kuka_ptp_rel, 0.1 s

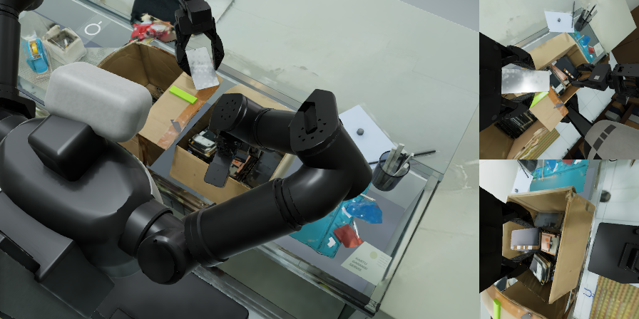R joints 38 -142 -34 -137 19 -4 40, 372 -107 169, 32 16 -93, -21 97 9, 64. L joints 57 150 59 -84 49 2 -78, 459 61 285, -26 -30 -92, -77 63 2, 62. Camera -163 -460 1216, 42 27 -87, 54 -84 0

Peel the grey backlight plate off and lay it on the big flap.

R: GRIP(51.9)
L: PTP_REL {A1 0.75, A2 -0.95, A3 -0.43, A4 -0.27, A5 0.57, A6 0.43, A7 1.64}
L: GRIP(55.3)
